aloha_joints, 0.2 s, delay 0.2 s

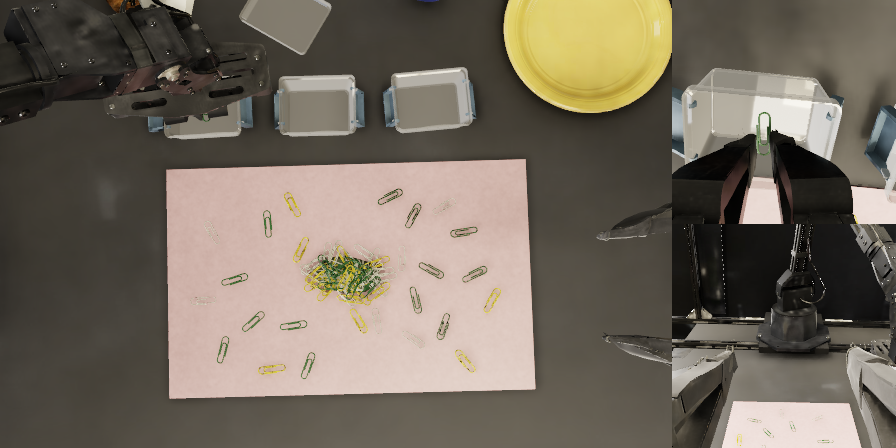R joints 1 -54 67 -2 -17 0, -3 -181 323, -2 100 8, 100 1 2, 62. L joints 28 14 22 0 54 -70, 177 144 44, -1 1 -100, 15 -99 -1, 7. Camera 3 -3 862, 7 2 -100, 0 -100 -2
[0.487, 0.246, 0.390, 0.007, 0.951, -1.224, 0.10, 0.015, -0.941, 1.176, -0.032, -0.289, 0.007, 0.99]

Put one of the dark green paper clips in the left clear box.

[0.487, 0.247, 0.391, 0.007, 0.951, -1.224, 0.34, 0.015, -0.941, 1.176, -0.032, -0.289, 0.007, 0.99]
